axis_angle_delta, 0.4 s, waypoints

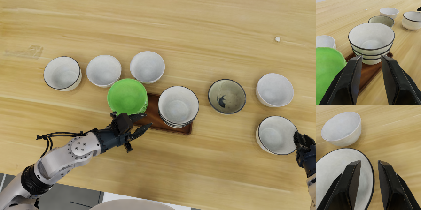R 301 -400 75, 84 -4 -53, -17 -97 -19, 22. L 264 33 134, 60 -71 -36, -76 -65 1, 24. Camera 123 -20 693, 32 5 -95, 15 -99 0

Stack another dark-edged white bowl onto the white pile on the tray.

right position: -0.1 0.0 -1.9; rotation: -0.05 0.94 0.33 0.5; gripper: 2.0
left position: 0.1 0.0 -0.1; rotation: 0.65 -0.28 0.71 0.2; gripper: 2.4
